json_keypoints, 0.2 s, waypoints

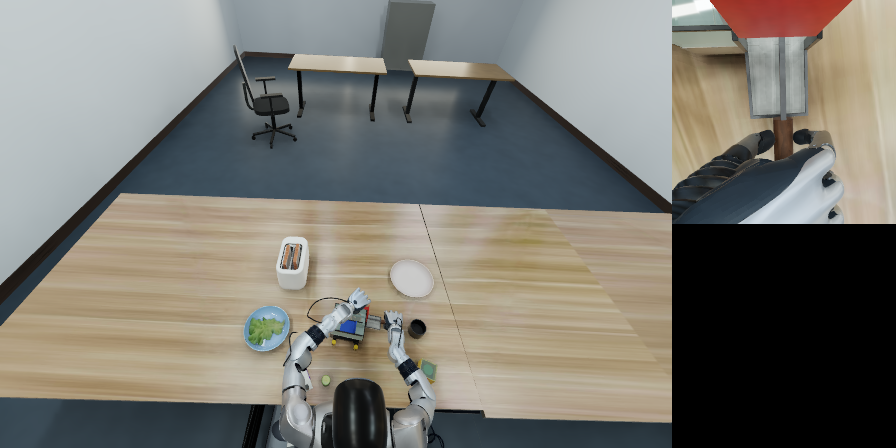R 388 -159 64, 11 17 -98, 98 -18 7, 16, tips 5 82 132, 6 112 133, -5 80 89, -20 82 88, -33 86 82. L 410 -51 163, 18 -19 -97, 69 -67 26, 15, tips -2 84 129, -4 113 130, 7 81 87, 20 83 85, 34 87 79. Camera -50 65 1147, 68 1 -74, 6 -100 3
{"right": {"points": [375.3, -179.6, 181.5, 370.3, -155.5, 62.7, 405.9, -162.2, 65.4], "thumb": [4.9, 82.4, 132.3], "index": [6.1, 112.3, 133.2], "middle": [-5.3, 79.5, 89.2], "ring": [-19.7, 81.9, 87.6], "little": [-33.4, 85.6, 81.9]}, "left": {"points": [388.5, -28.4, 278.7, 421.9, -62.8, 167.3, 397.6, -39.3, 158.2], "thumb": [-2.4, 84.1, 129.4], "index": [-4.1, 112.8, 130.0], "middle": [6.8, 81.0, 87.0], "ring": [20.2, 82.7, 84.8], "little": [34.1, 87.2, 78.7]}}

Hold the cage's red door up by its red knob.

{"right": {"points": [369.9, -208.0, 183.6, 372.9, -185.1, 65.4, 392.5, -188.7, 66.9], "thumb": [5.0, 82.2, 132.4], "index": [6.0, 112.0, 133.1], "ring": [-19.7, 81.9, 87.7]}, "left": {"points": [388.4, -28.5, 278.6, 416.7, -57.8, 165.3, 402.8, -44.4, 160.1], "thumb": [-2.5, 83.8, 129.6]}}
